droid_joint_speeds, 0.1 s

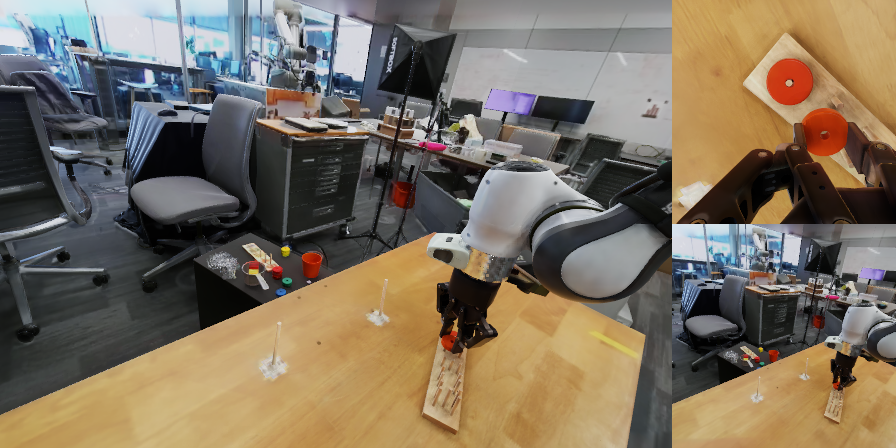R joints -18 52 18 -108 -34 154 -42, 593 22 48, -2 -2 -100, -92 39 1, 36. Camera 447 486 466, 67 -59 -44, -61 -78 12

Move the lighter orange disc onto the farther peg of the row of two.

[0.00, 0.00, 0.00, 0.00, 0.00, 0.00, 0.00, 1.00]
